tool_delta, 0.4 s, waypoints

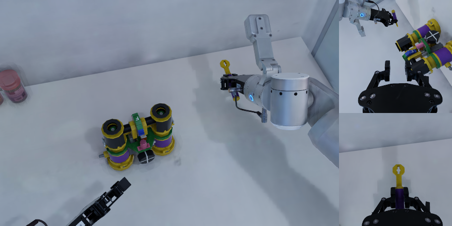R 145 644 511, -21 67 72, 98 10 19, 14. L -90 583 218, 62 18 76, -44 89 15, 26. Camera 744, 0 84 54, 100 0 0

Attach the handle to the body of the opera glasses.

R464413379507509518486 L500500501500500500499
